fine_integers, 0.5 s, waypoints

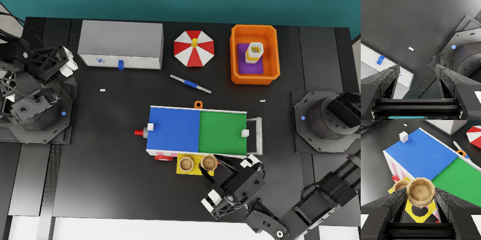R -167 -63 191, 64 59 -50, 68 -73 1, 38. L -1 295 233, 0 -18 -98, -49 86 -15, 52. Camera -219 13 791, 26 0 -97, 3 -100 1
-16711,-6308,19140,-22724,-9051,-13200,3839,-65,29509,23253,7852,-29814,2658,5220

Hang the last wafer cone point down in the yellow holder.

-16745,-6377,15119,-22688,-9242,-13188,0,-84,29438,23283,7813,-29980,2601,5306
